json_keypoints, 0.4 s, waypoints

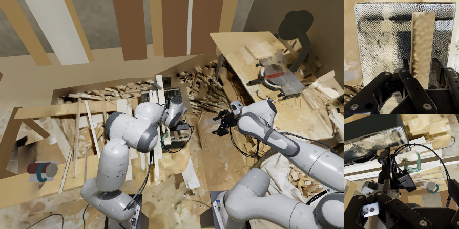R 380 -222 508, 15 61 -77, -97 24 0, 88. L 509 -16 252, 0 1 -100, -10 99 1, 39. Camera -144 38 1461, 54 -2 -84, -4 -100 0
{"right": {"points": [361.6, -295.8, 601.1, 432.0, -235.0, 508.1, 327.6, -209.0, 508.3]}, "left": {"points": [509.1, -17.1, 372.2, 505.6, 12.7, 252.4, 511.5, -45.5, 252.0]}}

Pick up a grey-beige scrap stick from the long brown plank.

{"right": {"points": [362.0, -296.0, 601.1, 432.2, -235.0, 508.1, 327.8, -209.3, 508.3]}, "left": {"points": [508.6, -17.5, 397.9, 504.9, 13.8, 278.0, 511.1, -47.6, 277.7]}}
